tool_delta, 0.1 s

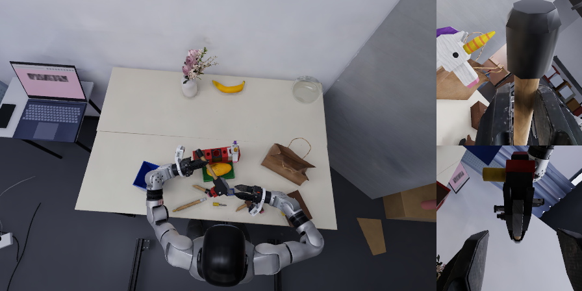R 85 944 166, -98 -4 20, -10 -77 -63, 51. L -40 873 266, 96 -21 20, -4 -78 -63, 14. Camera 1124, 1 93 35, 100 -1 0

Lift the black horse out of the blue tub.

R498502501499500499501 L502503502498500500486
